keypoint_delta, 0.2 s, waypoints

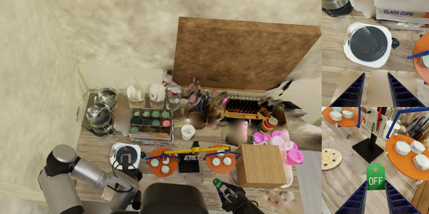R 312 1176 214, -47 53 71, 70 -27 66, 35. L -121 1170 289, -4 82 58, 100 0 7, 46. Camera 1301, 2 88 48, 100 -2 0

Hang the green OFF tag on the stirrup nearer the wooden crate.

R500497500536432564492449510 L500500500505500500496500500
